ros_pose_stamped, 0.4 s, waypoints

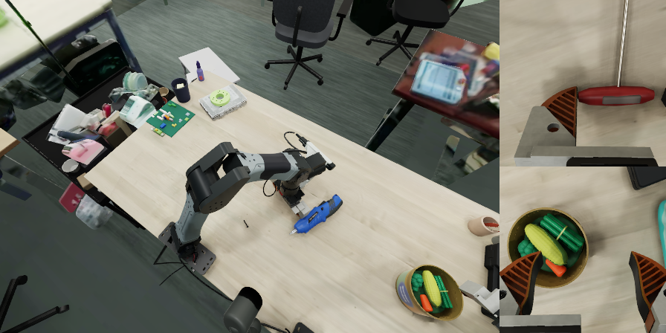R 286 -473 178, 39 -4 -92, -26 -96 -7, 103. L 330 67 13, 3 -3 -100, -35 -94 2, 98. Camera 3 -5 807, 40 29 -87, 57 -82 0
right_pose: {position: {x: 0.2858, y: -0.4725, z: 0.1782}, orientation: {x: -0.970, y: 0.136, z: -0.200, w: 0.009}}
right_gripper: {position: 0.1027}
left_pose: {position: {x: 0.3300, y: 0.0669, z: 0.0134}, orientation: {x: 0.984, y: -0.178, z: 0.018, w: 0.014}}
left_gripper: {position: 0.0984}

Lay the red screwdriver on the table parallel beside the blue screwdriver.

right_pose: {position: {x: 0.2858, y: -0.4723, z: 0.1763}, orientation: {x: -0.970, y: 0.136, z: -0.200, w: 0.009}}
right_gripper: {position: 0.1082}
left_pose: {position: {x: 0.3358, y: 0.0701, z: 0.0559}, orientation: {x: 0.984, y: -0.178, z: 0.026, w: 0.006}}
left_gripper: {position: 0.0991}
